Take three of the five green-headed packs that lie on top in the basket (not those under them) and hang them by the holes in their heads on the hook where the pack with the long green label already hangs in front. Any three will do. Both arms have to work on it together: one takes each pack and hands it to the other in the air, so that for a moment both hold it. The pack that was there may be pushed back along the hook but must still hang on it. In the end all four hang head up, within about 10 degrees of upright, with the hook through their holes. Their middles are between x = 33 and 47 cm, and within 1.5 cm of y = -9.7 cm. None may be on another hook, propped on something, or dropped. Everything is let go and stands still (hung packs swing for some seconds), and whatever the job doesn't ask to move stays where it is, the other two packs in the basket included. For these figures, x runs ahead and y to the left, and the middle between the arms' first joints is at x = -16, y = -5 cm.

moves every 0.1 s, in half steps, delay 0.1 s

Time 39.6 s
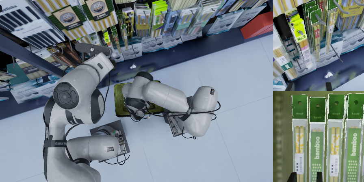C582 R498866273499600500488500599029e506698276 L464664309510581558599500484043e457620152

R504520496 Le510502501
R504520496 Le510502501
R504516496
R504510496
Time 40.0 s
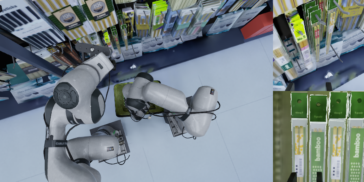C582 R498869273499600500488500599029e506700276 L464664309510581558599500484043e457620152

R504506496
R504504496
R504504496
R504504496
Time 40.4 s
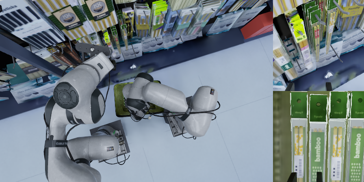C582 R499869273499600500488500599029e506701275 L464664309510581558599500484043e458620152

R503504497
hold
hold
hold
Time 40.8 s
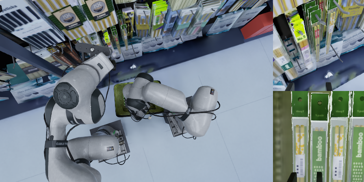C582 R499869272500600500488500599029e507702276 L464664309510581558599500484043e458620152

hold
R509516502
R516526504
R517532505
R510522504
R504512501
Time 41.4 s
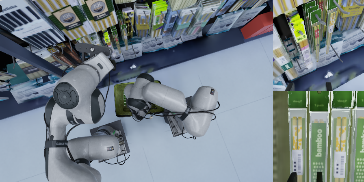C582 R502875273500600500489500599029e508706276 L464664309510581558599500484043e458620152

R500510500
R500512500e501510490
R499510501
R504504496
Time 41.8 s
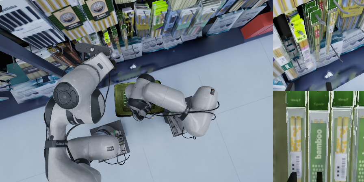C582 R502876273499600500488500599029e509708276 L464664309510581558599500484043e458620151

R504504490
R504504487
R505504483
R505504486
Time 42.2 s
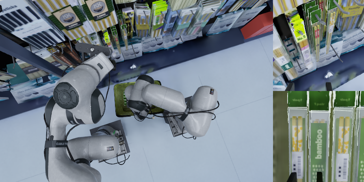C582 R502876272499600500488500599029e508708274 L464664309510581558599500484042e458620151

R505504491
R504504496
R504504496
R504504496
R504504496
R504504496
R504504496
R504504496
R504504496
R504504496
R504504496
R504504496
R504498496
R504492496
R502492504
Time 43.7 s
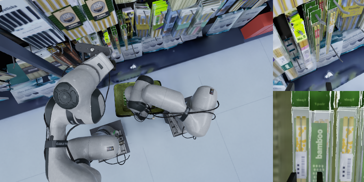C582 R502876271500600500488500599029e508708274 L464664309510581558599500484043e458620151

R498494514
R497496519
R499498516
R499498510
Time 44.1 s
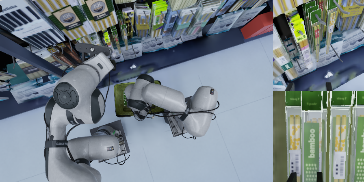C582 R502876274499600500489500599029e508707275 L464664309510581558599500484043e458620151

R499502504
R499508501
R500510500
R500512500
